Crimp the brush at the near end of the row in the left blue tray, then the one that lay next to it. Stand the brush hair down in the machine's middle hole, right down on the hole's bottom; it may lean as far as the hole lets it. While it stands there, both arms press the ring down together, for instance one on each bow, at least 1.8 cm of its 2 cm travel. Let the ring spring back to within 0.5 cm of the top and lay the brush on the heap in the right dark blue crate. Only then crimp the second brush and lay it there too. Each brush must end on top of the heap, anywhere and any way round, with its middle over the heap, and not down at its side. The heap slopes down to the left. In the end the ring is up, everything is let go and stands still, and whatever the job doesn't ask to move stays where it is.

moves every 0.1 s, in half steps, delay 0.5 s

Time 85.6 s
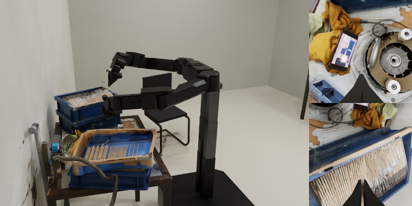C520 R422650754459588477422453460003e473615832 L429679679469581549585500553000e514624643

R493548531512494501498
R496556534511496499498e504518514
R498546529509498498498e505512512
R502532523508496500498
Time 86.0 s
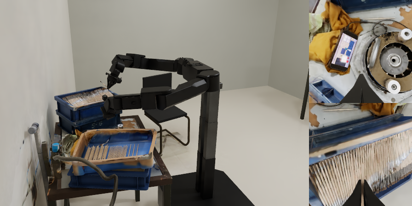C520 R419659763456589486425455451003e474617835 L429679679469581549585500553000e514624643

R503528511
R507534506503498497498
R505530506
R503524505
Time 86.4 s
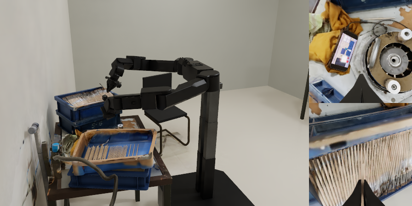C520 R417666770454588492428457446003e474621837 L429679679469581549585500553000e514624643

R505524504501498498498e501498502
R505524506e501496502
R505524512506498500498
R500512506
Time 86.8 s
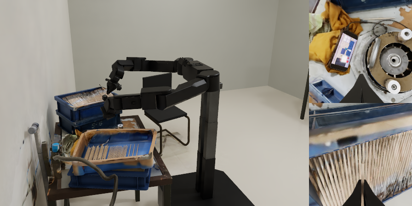C520 R416671773453588495429458443003e475622838 L429679679469581549585500553000e514624643

R504510501
R504508501
R504508501
R504508501
